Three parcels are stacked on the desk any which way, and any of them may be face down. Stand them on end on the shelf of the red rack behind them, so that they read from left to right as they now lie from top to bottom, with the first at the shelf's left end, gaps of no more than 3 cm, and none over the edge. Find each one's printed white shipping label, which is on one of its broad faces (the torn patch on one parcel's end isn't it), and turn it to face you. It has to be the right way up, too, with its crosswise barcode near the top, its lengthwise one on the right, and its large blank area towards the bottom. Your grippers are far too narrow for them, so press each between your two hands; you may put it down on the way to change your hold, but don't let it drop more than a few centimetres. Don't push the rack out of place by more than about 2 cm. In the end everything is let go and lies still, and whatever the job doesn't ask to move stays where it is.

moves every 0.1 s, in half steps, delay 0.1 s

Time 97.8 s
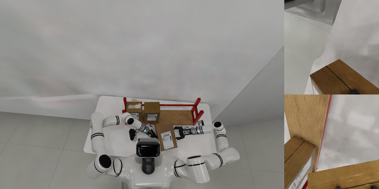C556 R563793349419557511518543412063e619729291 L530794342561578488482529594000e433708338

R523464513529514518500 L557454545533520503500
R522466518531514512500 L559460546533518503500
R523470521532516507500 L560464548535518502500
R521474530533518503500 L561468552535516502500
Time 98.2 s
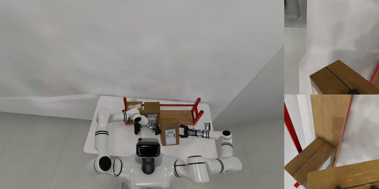C556 R570788353417547530506561421063e619732282 L537789351555583497493508599000e443700341

R520478534533518499500 L563470552533514501500
R517484539532518495500 L563474552531512501500
R513486542531520491500 L561478552531510501500
R510490547528522490500 L558484551529506500500e552508493
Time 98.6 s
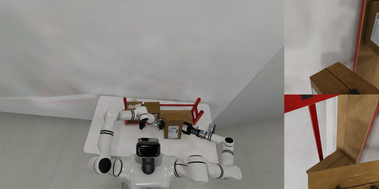C556 R578786362427540555498579439063e616736272 L545787364549586514504481598000e457694341

R508494547528522490500 L558486551527504500500e547518492
R503500551526522490500 L552494550525502503500
R500502553525522490500 L550496550525502503500
R497506558524522489500 L548500551525500503500
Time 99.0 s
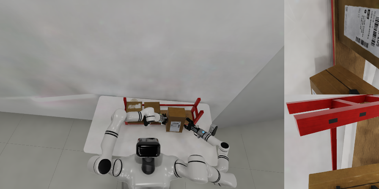C556 R584787374444535575497590456063e609742265 L551787377544584531506462592000e467696339

R497508562525524490500 L546502551525496501500
R493510561523522493500 L543506548523496501500e550542477
R491512559519522494500 L539508547519496502500e549550473
R483512551515518495500 L531512538515494503500
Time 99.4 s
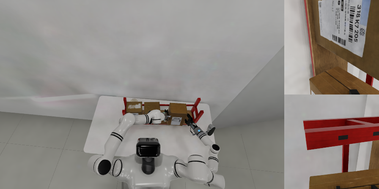C556 R589789386464526589499596472063e598751266 L555790391537580548504447585000e478701335

R481512545514514497500 L529512528513494501500
R481510535512508499500 L528510516508498500500
R477510528509504502500 L525510511506498499500
R475508518505500503500 L525508503
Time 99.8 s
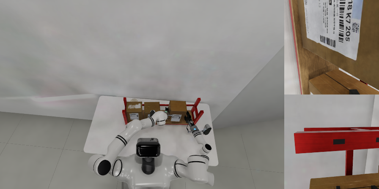C556 R591793394476520595501598480063e588757271 L556793398530577557502440580000e487709329

R474506512504498501500 L524508497501502496500
R475508508 L523510495
R474512504502494502500 L523514493
R474512504502494502500e507498513 L521516493501502494500
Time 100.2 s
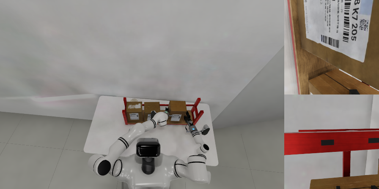C556 R591796396479518596500598481063e585758274 L556796400529576558502439579000e490712325

R474512504502492502500e509498512 L521514491501502494500
R490508502502492502500 L508510492
R509504502502494500500 L498506492
R515502501 L491504496
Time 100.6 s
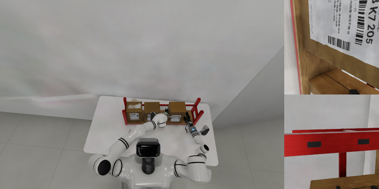C556 R591799396477517596499598482063e586758276 L556799399531575558501438579000e490714325

R519502502 L484502500
R517506502 L486488493
R509506502 L491470486e469484525
R502508502 L495456479e467480526
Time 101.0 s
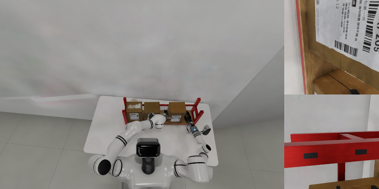C556 R593800397476517596500598482063e589757279 L555798396533575557501439579000e485710330

R503508503 L490454475
R503510503 L492448471
R501510506 L495442470
R503512505 L497438468
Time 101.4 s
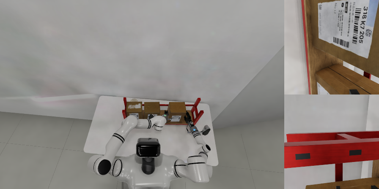C556 R593802397476517596500598482063e589756282 L554789389532575557501439579000e480703334

R501512504 L496436464
R503512503 L496436464e485468507
R503512505e511492522 L496438464e487470505
R503506505 L495462479
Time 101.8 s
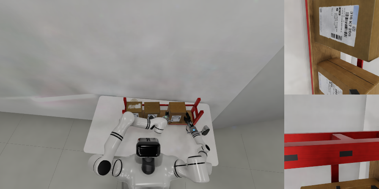C556 R593805398476517596500598482063e589756285 L553777381532575557501439579000e478695336

L497460476
L494448464
L500456473
R492500500 L497474488
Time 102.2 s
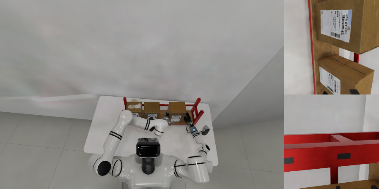C556 R594805398476517596500598482063e590755287 L552769375532575557501439579000e477690336

R482500500 L496482491
R469502499 L501490494
R461504498 L500496500
R454504498
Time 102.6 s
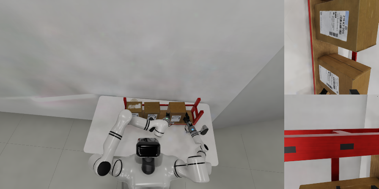C556 R590805399477517596500599483063e588757284 L552766373532575558502438579000e477687336

R450504497
R456502497
R461502498
R467502499
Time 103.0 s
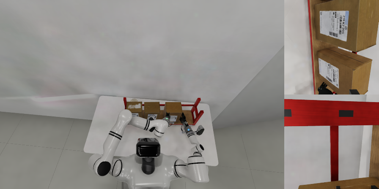C556 R583805399477517596500598483063e583758281 L552766373532575558502438579000e477687336

R479500498e503500493
R482500500e507498494
R487500499
R487500499
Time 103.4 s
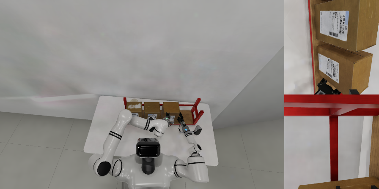C556 R578805399476517596500598482063e582759279 L552765373532575558501439579000e477687336

R484500500
R478500501
R480500500
R487500499
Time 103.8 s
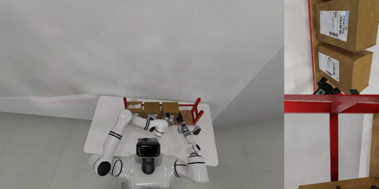C556 R576805399477517596500598482063e581759278 L552765373532575558501439579000e477687336

R493502497
R494502499
R494500499
R496500499
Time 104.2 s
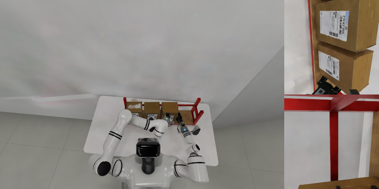C556 R576805399476517596500598483063e581759278 L552765373532575558501439579000e476687336

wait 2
R517498494 L497496515496502501500
R537496490 L494492530492504500500
R548496477 L491480533489502498500
R546496467 L492478520489502498500
R530498477 L496484511494502499500
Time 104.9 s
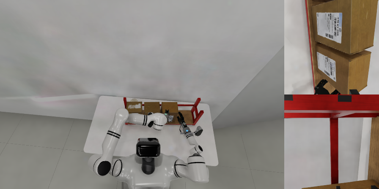C556 R580804395475517595500598483063e583759277 L551763377534578552504443582000e473686337

R514498489 L498496492502498500500
R503498493 L501500477506498499500
R503498493e512496489 L502502473507502503500
R503500495e512496491 L500500482507500503500
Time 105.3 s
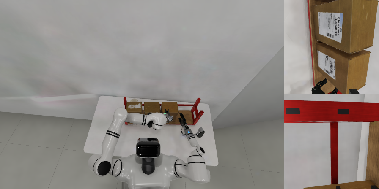C556 R581804393475517595500599483063e585758274 L551762375534578553502443582000e472685337

R511500495 L502502483507500503500
R509500496 L502502483
R505500497 L502502483504500501500
R505500497 L501500485506500501500
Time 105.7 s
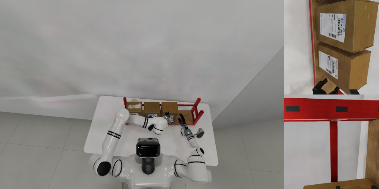C556 R581804392475517595500598483063e586758273 L551762372532576556501441581000e474684336

R505500497 L501502487
R504500499 L501502494
R504502501
R506500501
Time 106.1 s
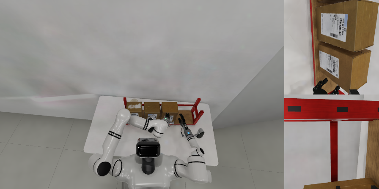C556 R581804391475517595500598483063e585758272 L551762370532575557501439579000e475684335

R506500501
R504500501
hold
hold
hold
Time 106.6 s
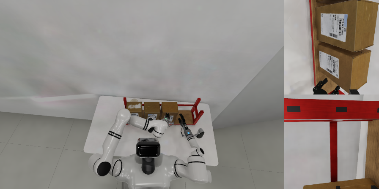C556 R581804391476517596500598482063e585758272 L551762370532575557501439579000e476684335

hold
hold
hold
hold
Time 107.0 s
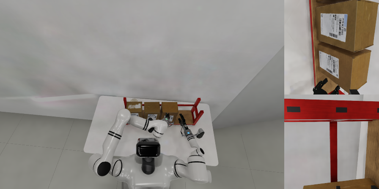C556 R581804391476517596500598482063e585758272 L551762370532575557502439579000e476684335

hold
hold
hold
hold
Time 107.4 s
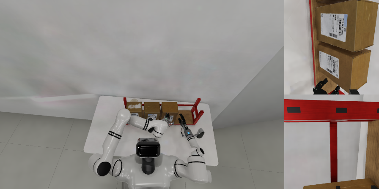C556 R581804391476517596500598482063e585758272 L551762370532575558502439579000e476684335

hold
hold
hold
hold
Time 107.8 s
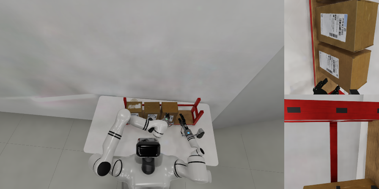C556 R581804391476517596500598482063e585758272 L551762370532575558502439579000e476684335

done
